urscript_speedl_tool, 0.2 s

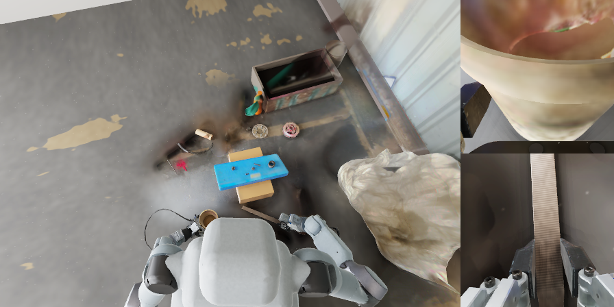R 264 1547 220, -44 88 19, 39 0 92, 24. L -128 1525 224, 76 42 50, 55 0 -84, 94. Camera 1561, -1 92 39, 100 1 0

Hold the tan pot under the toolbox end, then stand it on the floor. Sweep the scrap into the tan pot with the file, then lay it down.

speedl(in_tool([0.026, -0.029, -0.072, 0.01, 0.14, 0.00]), a=5) # right
rq_move(255) # right
speedl(in_tool([0.044, -0.031, -0.006, 0.02, -0.06, 0.05]), a=5) # left
rq_move(122) # left
